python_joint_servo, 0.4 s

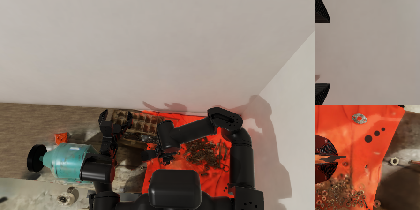R joints -93 -13 103 -115 -90 77 -5, 264 1 65, -4 2 -100, 98 19 -4, 12. L joints 0 10 12 -158 24 77 2, 481 228 299, 96 -14 -25, -14 -99 1, 105. Camera 16 56 1249, 45 -2 -89, -5 -100 0
right.servo_j([-1.625, -0.234, 1.791, -2.008, -1.573, 1.338, -0.088])
right.gripper.move(0.012)
left.servo_j([-0.002, 0.166, 0.214, -2.756, 0.413, 1.352, 0.028])
left.gripper.move(0.105)

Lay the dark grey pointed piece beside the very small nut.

right.servo_j([-1.743, -0.251, 1.901, -2.006, -1.524, 1.319, 0.035])
right.gripper.move(0.000)
